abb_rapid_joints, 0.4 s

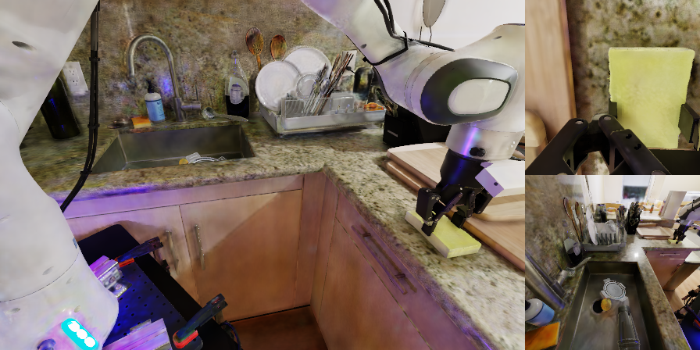R joints -16 40 -23 -94 21 130 -101, 555 -401 18, 0 1 -100, -78 63 0, 58. Camera 28 -403 366, 65 58 -49, 67 -75 -1
MoveAbsJ [-16.0,40.2,-23.4,-94.1,20.7,129.7,-100.6], vmax, fine, tool0;
g_MoveTo 58.3;

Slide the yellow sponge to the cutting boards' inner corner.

MoveAbsJ [-11.2,39.5,-23.5,-95.2,20.1,130.2,-94.8], vmax, fine, tool0;
g_MoveTo 17.5;
